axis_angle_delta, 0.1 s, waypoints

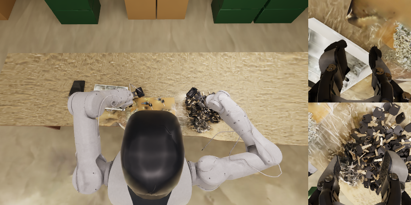R 410 -300 152, 26 26 -93, 75 -66 3, 68. L 454 173 71, 26 4 -96, -87 -43 -25, 34. Camera 68 -20 1160, 33 1 -94, 0 -100 -1

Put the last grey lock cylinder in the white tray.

right position: 0.0 0.0 0.0; rotation: 0.01 -0.05 1.00 0.9; gripper: 6.8
left position: 0.3 -4.1 -0.4; rotation: 0.05 0.52 -0.85 8.7; gripper: 3.5
